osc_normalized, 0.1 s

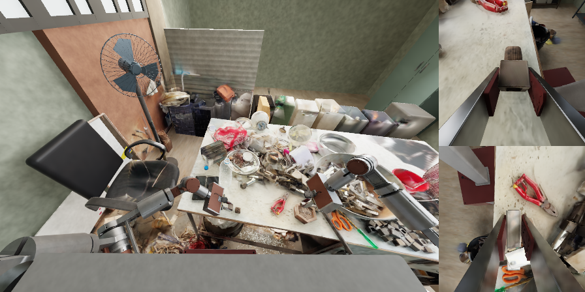R 366 -426 157, -6 27 -96, 99 -9 -8, 16. L 397 -56 38, -13 -75 -65, -98 18 0, 29. Base. Camera 62 0 863, 71 0 -70, 1 -100 0

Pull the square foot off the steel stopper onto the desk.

[-0.001, -0.178, 0.033, 0.000, 0.018, 0.010, 1.00, 0.001, 0.002, -0.034, 0.000, 0.000, 0.000, 1.00, 0.000, 0.000, 0.000]
